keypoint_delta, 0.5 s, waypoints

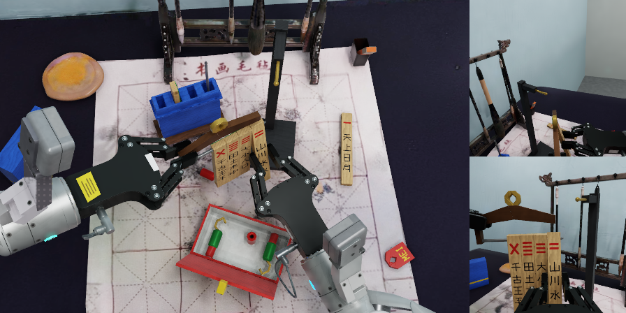R 39 643 290, -49 -16 85, 87 -1 50, 18. L -57 565 260, 84 23 49, 50 1 -87, 8. Camera 808, 0 91 41, 100 0 0

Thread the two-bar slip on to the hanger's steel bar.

R488500493515500508485500491 L500500500496500507504500493
